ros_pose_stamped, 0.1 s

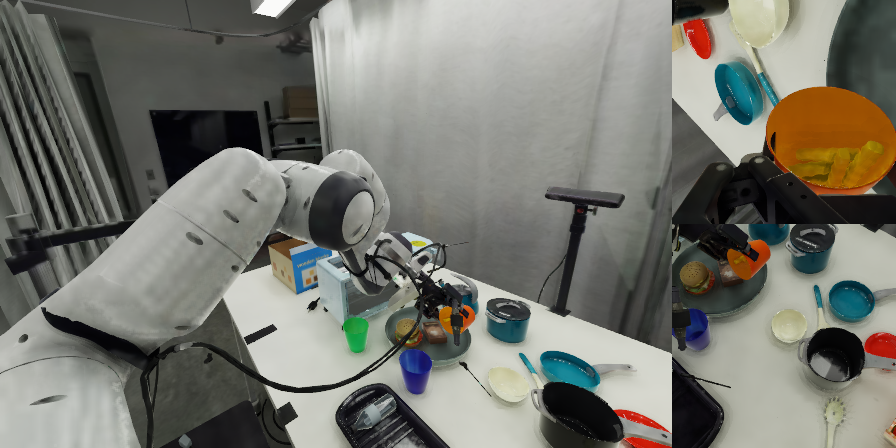R 743 91 97, 37 -64 -67, -8 69 -72, 73. Camera 125 -281 602, 52 81 -28, 82 -56 -8
pose: {position: {x: 0.7433, y: 0.0908, z: 0.0968}, orientation: {x: -0.112, y: 0.906, z: -0.375, w: 0.160}}
gripper: {position: 0.0728}

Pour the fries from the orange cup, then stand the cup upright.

pose: {position: {x: 0.7376, y: 0.0912, z: 0.0959}, orientation: {x: -0.108, y: 0.906, z: -0.381, w: 0.148}}
gripper: {position: 0.0325}
